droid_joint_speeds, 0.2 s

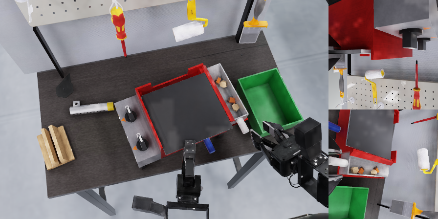R joints 33 -62 20 -122 -47 1 -23, 346 -254 172, 82 25 -51, 29 -96 0, 35. L joints 0 6 -70 -77 114 -49 -29, 360 -76 138, 95 -31 0, 0 0 100, 5. Camera 142 44 953, 38 -10 -92, -25 -97 0

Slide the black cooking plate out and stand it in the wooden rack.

[0.00, 0.00, 0.00, 0.00, 0.00, 0.00, 0.00, 0.66, 0.06, 0.00, -0.04, -0.04, -0.03, -0.06, -0.02, 1.00]
